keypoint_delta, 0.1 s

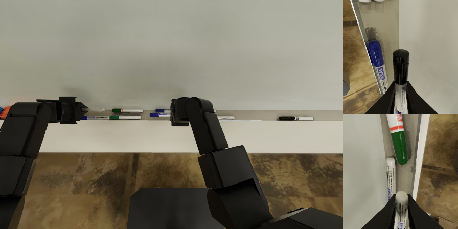R 22 571 324, -11 91 40, 0 41 -91, 17. L -370 555 341, 18 82 54, 1 -55 83, 16. Base. Camera 622, 0 87 50, 100 0 0

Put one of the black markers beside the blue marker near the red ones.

R500500500500506487500495513 L496507499500504495501497504 B500500500
